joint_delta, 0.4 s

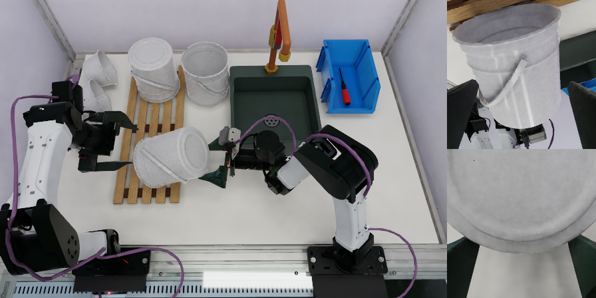R joints 41 114 37 73 -43 -3, 254 65 92, 11 99 -6, 99 -11 1, 86. L joints 8 75 65 -67 19 -76, 260 254 181, 26 -30 -92, 95 -9 30, 87. Camera -171 1 943, 48 1 -88, 0 -100 -1

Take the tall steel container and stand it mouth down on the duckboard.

R558414613210566466501 L503507496506501509501
